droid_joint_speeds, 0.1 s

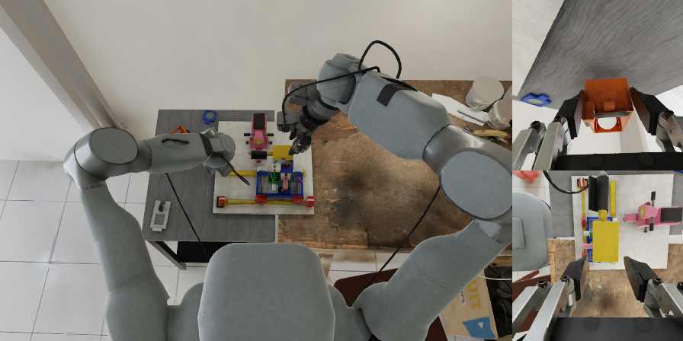R joints -94 -71 58 94 85 -22 -56, 468 -76 319, 3 23 -97, 100 -3 3, 45. L joints -42 -69 111 -89 4 28 54, 587 240 52, 43 40 -81, -68 74 0, 52. Camera -7 4 1229, 40 2 -91, 1 -100 -1

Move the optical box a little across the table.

[0.00, 0.00, 0.00, 0.00, 0.00, 0.00, 0.00, 0.55, 0.00, 0.02, 0.00, -0.03, -0.01, 0.03, 0.01, 0.89]
